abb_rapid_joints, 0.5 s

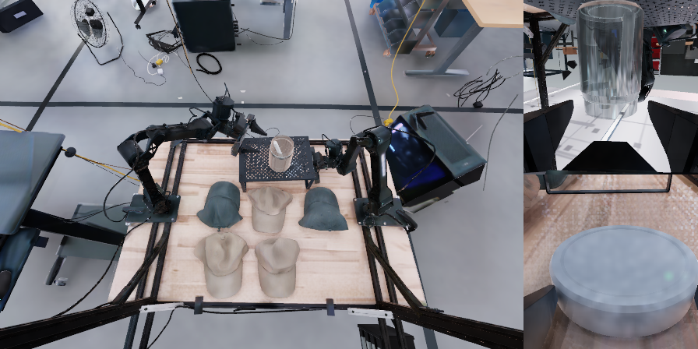R joints -60 129 30 68 -59 -27, 220 -161 16, -4 96 -27, 100 4 -1, 78. L joints 44 105 69 11 62 22, 207 29 249, -33 -92 -20, 94 -34 1, 79. Camera -257 18 927, 43 1 -90, 1 -100 0
T_ROB_R: MoveAbsJ [-59.6,128.8,29.5,68.5,-58.7,-26.7], vmax, fine, tool0;
T_ROB_R: g_MoveTo 78.3;
T_ROB_L: MoveAbsJ [44.2,104.9,68.7,11.3,62.3,21.5], vmax, fine, tool0;
T_ROB_L: g_MoveTo 79.1;

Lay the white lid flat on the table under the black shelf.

T_ROB_R: MoveAbsJ [-61.6,127.8,28.7,66.4,-60.4,-28.2], vmax, fine, tool0;
T_ROB_R: g_MoveTo 79.8;
T_ROB_L: g_MoveTo 79.8;
